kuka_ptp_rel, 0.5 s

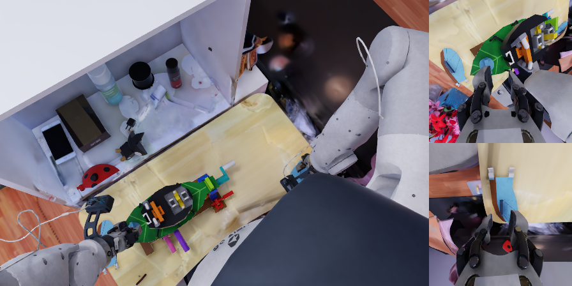R joints 14 -48 -96 -119 -39 12 17, 164 -345 45, 1 3 -100, 100 -5 0, 33. L joints -21 -64 84 -115 -40 -13 14, 305 182 175, 14 -50 -85, -44 -80 40, 33. Camera 131 39 1150, 25 -17 -95, -57 -82 0

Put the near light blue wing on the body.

R: PTP_REL {A1 -7.13, A2 -0.11, A3 4.24, A4 5.12, A5 0.26, A6 0.61, A7 -0.48}
R: GRIP(34.2)
L: GRIP(34.2)
